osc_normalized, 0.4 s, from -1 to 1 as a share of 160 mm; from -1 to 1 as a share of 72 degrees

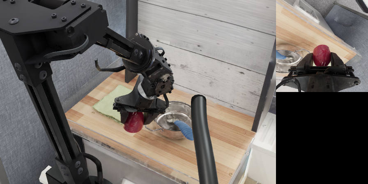R 220 58 76, 13 36 -92, -62 76 21, 37. Camera -216 -229 540, 67 43 -61, 54 -84 0

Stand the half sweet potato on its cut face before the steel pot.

[-0.013, -0.405, -0.127, 0.002, -0.003, -0.357, -0.03]
